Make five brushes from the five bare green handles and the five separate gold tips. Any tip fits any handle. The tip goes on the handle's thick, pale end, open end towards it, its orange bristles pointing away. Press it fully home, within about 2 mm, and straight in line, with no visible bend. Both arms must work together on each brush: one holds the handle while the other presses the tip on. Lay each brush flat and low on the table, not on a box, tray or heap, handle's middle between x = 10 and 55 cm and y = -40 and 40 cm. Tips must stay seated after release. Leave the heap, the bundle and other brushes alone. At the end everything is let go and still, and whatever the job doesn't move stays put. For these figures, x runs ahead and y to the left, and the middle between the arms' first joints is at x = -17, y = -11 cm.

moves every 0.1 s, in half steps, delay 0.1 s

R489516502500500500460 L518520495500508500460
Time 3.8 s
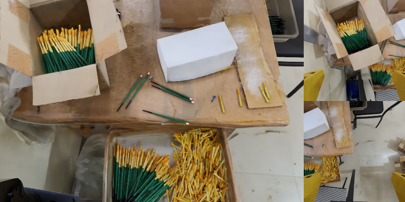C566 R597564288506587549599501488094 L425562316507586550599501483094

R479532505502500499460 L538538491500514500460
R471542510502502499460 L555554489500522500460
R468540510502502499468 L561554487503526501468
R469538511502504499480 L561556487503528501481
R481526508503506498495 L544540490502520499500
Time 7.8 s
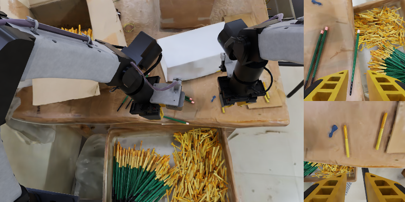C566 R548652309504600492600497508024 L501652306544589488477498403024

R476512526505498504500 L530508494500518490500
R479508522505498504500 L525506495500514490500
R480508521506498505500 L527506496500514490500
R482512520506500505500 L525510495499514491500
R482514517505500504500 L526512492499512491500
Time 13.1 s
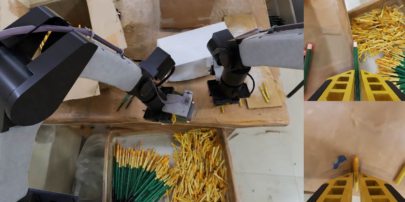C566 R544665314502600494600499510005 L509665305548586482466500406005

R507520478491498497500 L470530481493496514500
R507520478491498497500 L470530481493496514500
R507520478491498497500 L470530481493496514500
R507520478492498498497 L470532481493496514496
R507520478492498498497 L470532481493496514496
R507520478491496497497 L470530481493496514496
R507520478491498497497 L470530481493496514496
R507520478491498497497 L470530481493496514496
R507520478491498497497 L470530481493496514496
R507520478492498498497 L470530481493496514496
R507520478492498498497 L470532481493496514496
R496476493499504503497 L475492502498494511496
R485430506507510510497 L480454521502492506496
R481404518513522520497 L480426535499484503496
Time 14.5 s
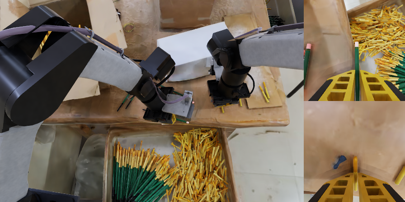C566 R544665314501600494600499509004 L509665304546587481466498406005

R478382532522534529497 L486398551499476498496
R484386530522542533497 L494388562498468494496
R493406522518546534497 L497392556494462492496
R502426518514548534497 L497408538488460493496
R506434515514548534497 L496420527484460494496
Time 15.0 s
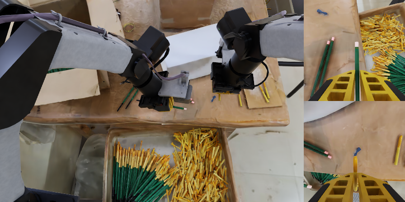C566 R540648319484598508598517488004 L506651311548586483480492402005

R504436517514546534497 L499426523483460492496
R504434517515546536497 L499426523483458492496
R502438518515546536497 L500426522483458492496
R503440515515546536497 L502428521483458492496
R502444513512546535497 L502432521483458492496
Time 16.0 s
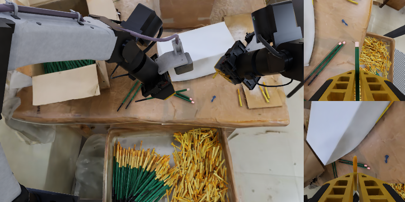C566 R537634328461582543567557452004 L508637314557581487519471406005

R484482508506546534497 L507468524481458494496
R478500507505548533497 L507484524478458496496
R476512504504542527497 L505498525481464496496
R484524501499536520497 L504510527484472498496
R493534500495530513497 L501520526488480501496
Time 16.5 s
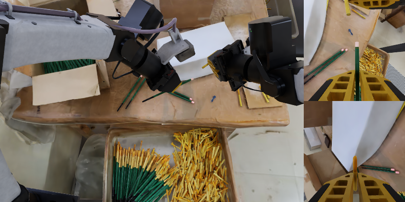C566 R530631332457566561538575446004 L512635318563577492537461416005

R504532495493522507497 L496516519491484501496
R505526497495516503497 L494508519496488501496
R504522499498510501497 L494504519497490499496
R502524499499508498497 L494508519497492499496
R501526497499506498497 L494510519497492499496
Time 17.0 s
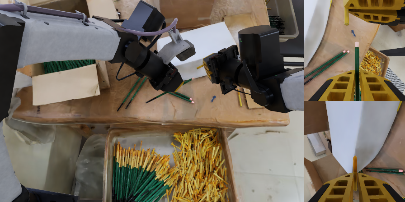C566 R529635333459566563530575441004 L512638319563577492540459418005

R501520497499506498497 L492508517498492501496
R504518495 L495502513498494501496
R506514491 L497498509500496500496
R507510493 L497496509
R509510492 L496498508
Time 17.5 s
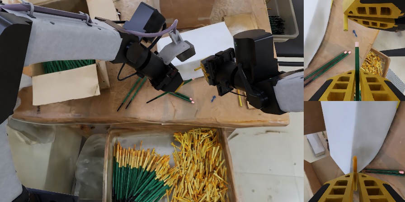C566 R528637333460566564529575441004 L513639320563577492540459418005

R508508494 L496498508
R508508494 L496498508
R508508494 L496498508
R508508494 L496498508
R508508494 L496498508
R507506496 L496498508
R503502498 L496498508
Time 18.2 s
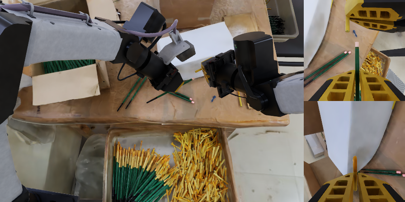C566 R528638332461566564529575440004 L513639320563577492540459418005

L496498508
L497498507
hold
hold
hold
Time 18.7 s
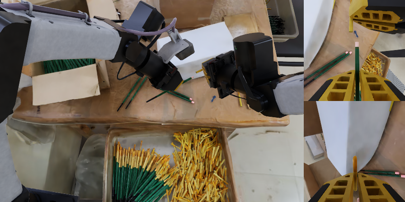C566 R529639332462567564529574440004 L512639321563577493541458419005

hold
R498496501 L496500505
R498492504501498502497 L492498510500498500496
R498492504 L492500510
R496490505504498502497 L492500510500498500496
R497486507 L493504504
R499488506 L494504502
R498492504 L496506498
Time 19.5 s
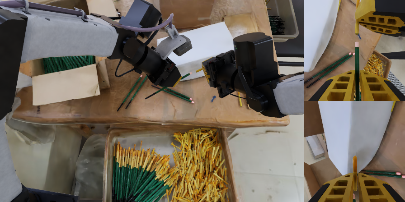C566 R529638332462566565529575441004 L511638323564577495543459420005

R498492504 L498504497
R498492504 L499504496
R498490504 L499504496
R498492504 L498504494
R498490504 L498504494
R498492504 L498504494
R498492504 L498504494
R498492504 L498504494
R499492503 L498504494
R498490504 L499504496
R498492504 L499504496
R498492504 L499502496
R498492504 L501502497
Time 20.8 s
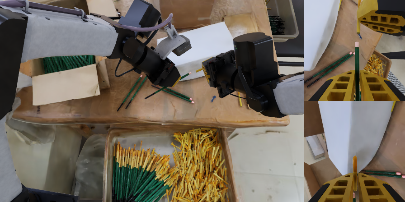C566 R529638332462566565529575441004 L511639323564577494543458420005

R499492503
R499492503
R498492504
R498492504
R498492504
R498492504
R498492504
R499492503
R499492503
R499492503
R495492503
R492492503
R488494501501498502497
R482492498501496502497
R482492498
R479492497501496502497
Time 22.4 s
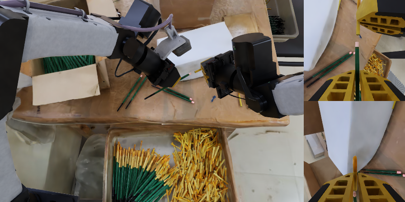C566 R528638332461566564530575441004 L511639323564577494543458420005

R479492497501494502497
R478492496
R474492494501494502497
R475492495501494502497
R479492497 L501498504
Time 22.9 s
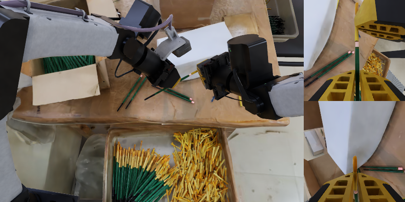C566 R525638331460566563531575442004 L511639322564577493542457420005

R481492496501496502497 L498498504
R475492495501494502497 L498498504
R474492494501494502497 L499498503
R470492491501492502497 L499498503
R466492489501490502497
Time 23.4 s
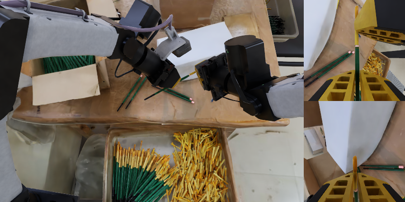C566 R523638330459566563532575442004 L511639323564577493542457420005

R470492491499492503497 L501498504
R466492489499490503497 L501498504
R461492485499488503497 L499498503
R458492485501488504497 L499498503
R453492481499486506497 L499498503
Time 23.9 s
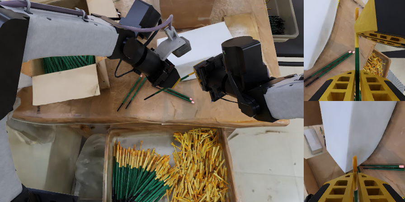C566 R523638330461566564533575443004 L511639323563577493543458420005

R500500500500500500497 L499498503
L501496502
L501496502
R496500498
R497500499
R499500498 L501496502
R500500500500500500497
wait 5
R499500498500500500520
R499500498500500500520
R499500498500500500514
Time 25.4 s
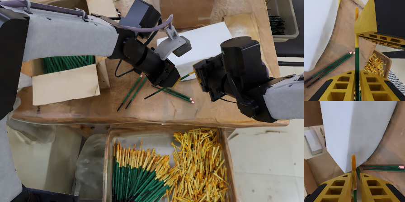C566 R523638330461566564533575443022 L511639324564576494542459419005

L497502495
L497502495
L497502495
L497502495
L497502495
R517478510499494496500 L498502497
R531454520499488491500 L498500497
R528442527504488492500 L498500497
R535428544507482486500
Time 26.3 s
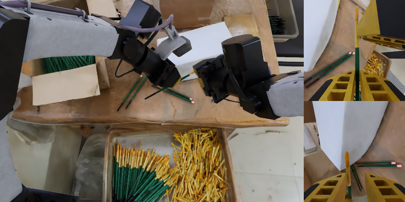C566 R525638328461571559538571440023 L511639323564577494542458420005

R539430546501472477500
R538438549496464473500 L494516492502502503496
R533444552499460474500 L492534481503504505496
R525448551500458471500 L509546474513516508496
R525462544496456469500 L526552470524528510496
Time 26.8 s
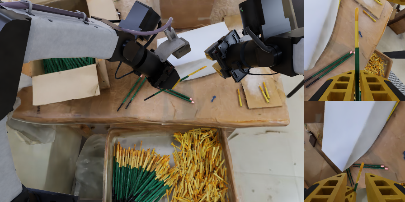C566 R532628333465582545558557442023 L510641323563577495543459419005

R528470541492456467500 L549552469532540512496
R533470541491458465500 L555562463532544515496
R533462545494458466500 L557566471535546515496
R537458547495458465500 L561556480538546513496
R543462548497462468500 L564556483539546512496
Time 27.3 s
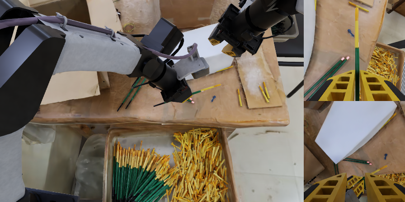C566 R535619336473593525582536455023 L520648316557582495524477406005

R546466546499466470500 L564562481539548512496
R546478539499474477500 L554570483535542512496
R542486537501480480500 L543576485531536513496
R534500528501488487500 L527568494521524510496
R527508522500494490500 L519560499514516507496
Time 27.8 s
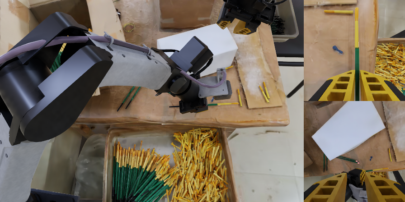C566 R540609342482597518593522472023 L532658311551586498498499400005

R521516513498498494500 L509548499508510504496
R516516509 L503542498505508504496
R514516507 L503538493501506504496
R516518509 L499538491499506506496
R516518509 L499538491499506506496
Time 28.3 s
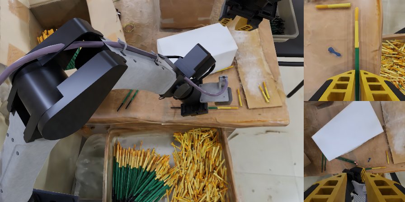C566 R541609342483597518594522474023 L532662312549587499496501400005

R516518509 L499536491499506506496
R516518509 L502534492501504504514
R516518509 L502530492501504504513
R516518509 L502526492501504504509
R516518509 L502526492
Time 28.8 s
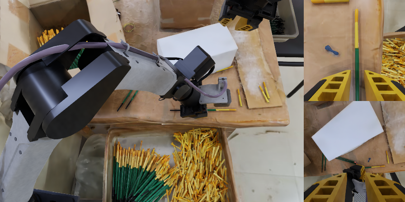C566 R541609342483597517594521474023 L531664312548587498496500400017

R514514507 L502526492
R514512507 L502526492
R514512507 L509502499501504497500
R514512507 L514478507502502492500
R527526504 L512456504505506497500
R539540500501500494500 L510434500507510500500
R550564488496498491500 L510418500513516505500
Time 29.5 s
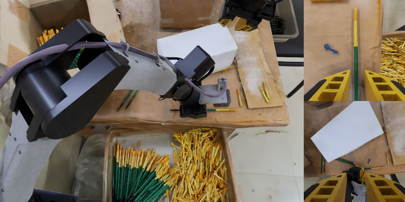C566 R541612343483597518594521474023 L530663311547588497496499400017

R555562477497494488500 L514412510520522508500
R551544480500492490500 L514424510522526511500
R549540476502488489500 L503450515523528513500
R549542472501486487500 L490470521523528516500
R548544467499486484500 L481480525521526517500
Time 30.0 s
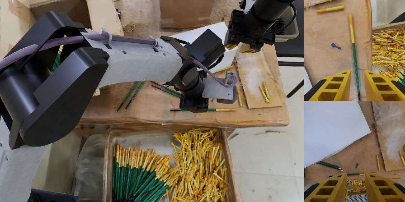C566 R549629338488599512596515477023 L529652311537593497485503401017

R543546461496484483500 L472486534522528519506
R541544457496482481500 L464494539521528520506
R538540457498482482500 L459500543521528520500
R532540454498480479500 L453512549519526521500
R522542451498480479500 L449522549517526522500
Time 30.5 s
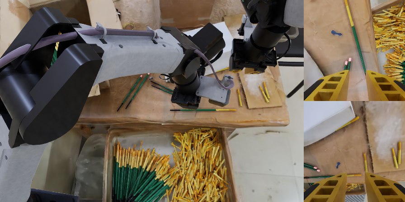C566 R555645328497600506599503489023 L521650315523597501468509406022

R517540450495480479500 L448530545517524522500
R508538458496484483500 L458540534512520518500
R503532472499488488500 L466546521507516517500
R504530481499492491500 L471552510503512515500
R505528479496494493500 L476552507502510513500
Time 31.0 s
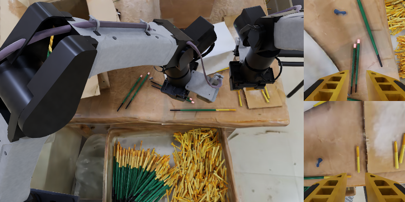C566 R557653321505600503600495497023 L515652321515599507457513411022

R504528481496496493500 L477548506501508512500
R504532481496496493500 L478548503498506511500
R502536482494498495500 L479550502498504511500
R504538481495498496500 L481550501498504508500
R504540481493498497500 L484548501498502508500
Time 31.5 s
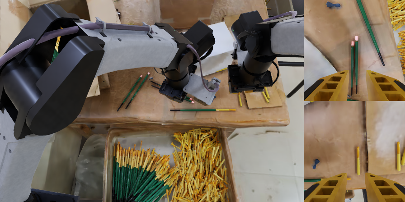C566 R557656321506600505600494499023 L514655322513599508455513412022

R503530483493498497500 L487540499497502507500
R502522489495500496500 L488538496496500505500
R500516490 L489534498496500505500
R500516490 L489532498496500505500
R502516492 L488534496495500506500
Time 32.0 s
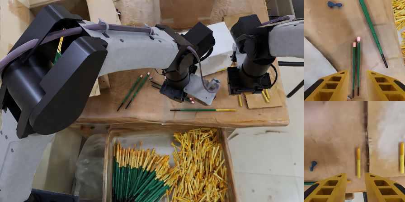C566 R557657320506600504600494499023 L514655322514599509455514412022

R503516491 L488534496495500506500
R503516491 L488534496496500505500
R503516491 L488532496496502505500
R503516491 L488532496496502505500
R503516491 L488532496495500506500
R502516492 L488532496496500505500
R502512492 L488532496496500505500
R501506494 L488532496496500505500
R501504494 L488532496495500506500
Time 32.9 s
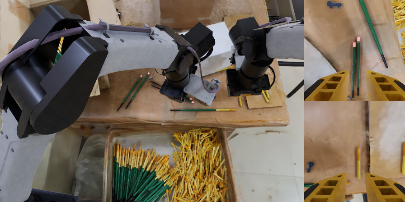C566 R557659320508600503600493499023 L514656322514599509455514412022

R501504494 L488532496495502506500
R501504494 L488532496496502505500
R501504494 L488532496496500505500
R501504494 L488532496496500505500
R502502496 L488532496496500505500
R501502497 L488532496496500505500
L488532496496502505500
L488532496496502505500
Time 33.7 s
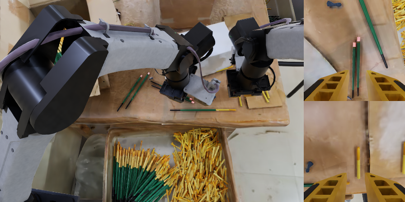C566 R557659319508600503600492499023 L514656322514599509455514412022

L487528495495500506500
L488524496496500505500
L489524498
L489524498
L488524496496500505500
L482538495495500506493
L477550494495500506493
L474560494493500507500
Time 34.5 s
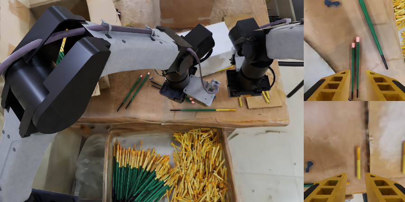C566 R557659319508600503600492499023 L514658322513599509455514412017

L472558490492500510500
L476548490494500509500
L481540494496500505500
L482538495
L481542496496500505500
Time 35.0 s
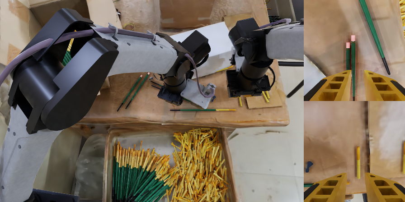C566 R557659319508600503600492499023 L512663322512599508455512411016

L478544496495500506500
L477544494496500508500
L478540493496500505500
L481534494496500505500
L483530492496500505500
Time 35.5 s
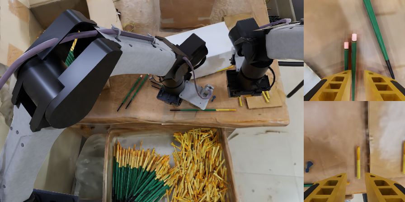C566 R557659319508600503600492499023 L511666322512599508456512411016

L483528492496500505500
L483528492495500506500
L483528492496500508500
L483528492497500507500
L483528492496500505500
L483528492495500506500
R502512499500498500500 L483528492495500506500
R503524501500496500500 L483528492497500507500
R503532498 L483528492496500505500
R503532498 L483528492495500506500
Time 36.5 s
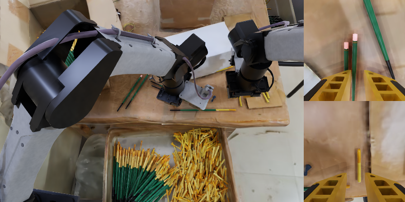C566 R557661319508600503600492499023 L511666322512599508456512411016

R504520499 L483528492495500506500
R504514499498496501500 L483528492497500507500
R505512497 L483528492496500505500
R505516494496496501500 L483528492495500506500
R506520491 L483528492495500506500
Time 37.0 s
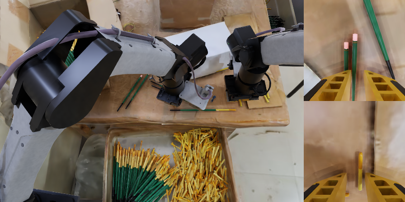C566 R557665319508600502600492500023 L511666322512599508456512411016

R507524488493498500500 L483528492496500505500
R507530486492498498500 L483528492496500505500
R507528486493500500500 L483528492496500508500
R507528486493500500500 L483528492496500508500
R507528486493498500477 L483528492496500505484
R507528486493498500477 L483528492496500505484
R510528483492500498494 L483528492496500508500
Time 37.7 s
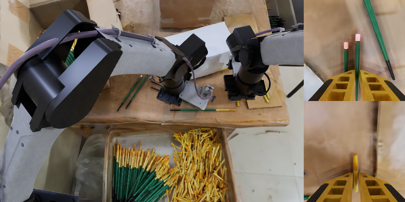C566 R557665319507600503600493501005 L511666322512599508456512411005

R512528482491500497500 L483528492495500506500
R510528483491500497500 L483528492496500505500
R510528483491500497500 L483528492496500505496
R512528485491500497497 L483528492496500508496
R512528485492498498497 L483528492495500506496
R512528485492500498497 L483528492496500505496
R512528482491500497497 L483528492496500505496
R510528483491500497497 L483528492496500508496
R510528483491500497497 L483528492495500506496
R512528485491500497497 L484528494496500505496
R512528485492498498497 L483528492496500505496
R512528485492500498497 L483528492495500506496
R510528483491500497497 L483528492496500508496
R510528483491500497497 L483528492496500505496
R512528485492500498497 L483528492496500505496
R512528485492500498497 L483528492495500506496
R510528483491500497497 L483528492496500508496
R510528483491498497497 L483528492496500505496
R512528485492500498497 L483528492496500505496
R510528483492500498497 L483528492496500508496
R510528483491500497497 L483528492496500508496
R512528482491500497497 L483528492496500505496
R512528485491500497497 L483528492496500505496
R510528483491500497497 L483528492495500506496
R512528485492500498497 L483528492496500508496
R512528485492498498497 L483528492496500505496
R510528483491500497497 L484528494496500505496
R510528483491500497497 L483528492495500506496
R500482500499500498497 L486492497498500504496
R487436516506500501497 L491456501501500502496
R473412514512512511497 L493416500497494499496
R457388519520522523497 L499378506496486493496
R456384528529532531497 L511364512494476487496
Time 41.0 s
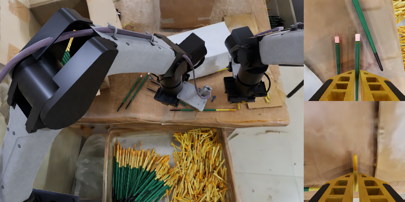C566 R556662317508600500600492499004 L508662319507600503456506410005

R459400521526536535497 L517366515492466484496
R466428514523540538497 L516390506485462486496
R470442509520540540497 L513412498481460486496
R472444509520542540497 L514426495479458487496
R472440512521542541497 L514430495479458487496
